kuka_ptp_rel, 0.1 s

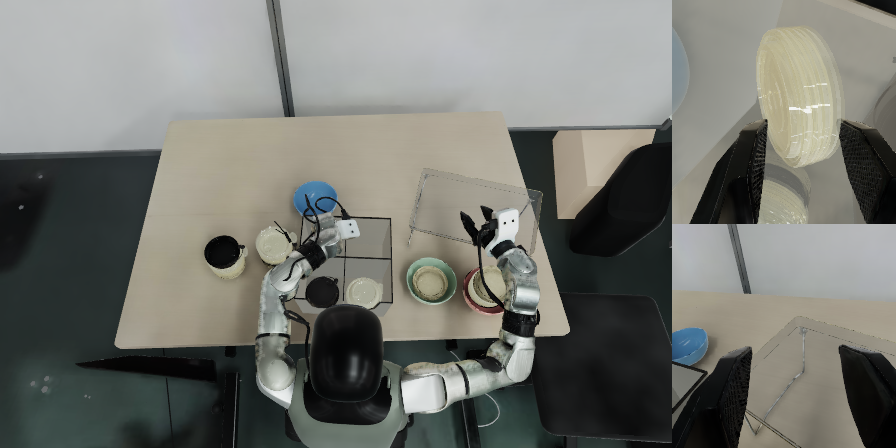R joints -37 -75 -11 12 68 43 28, 385 -274 276, 91 39 -16, 38 -92 -9, 50. L joints -101 23 -86 42 -21 61 -63, 386 72 89, 23 4 -97, -92 -31 -23, 40. Camera -122 11 1078, 50 3 -86, 5 -100 -1

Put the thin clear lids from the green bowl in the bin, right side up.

R: GRIP(50.0)
L: PTP_REL {A1 -1.27, A2 1.27, A3 0.55, A4 -2.40, A5 -0.30, A6 1.63, A7 -0.50}
L: GRIP(38.7)
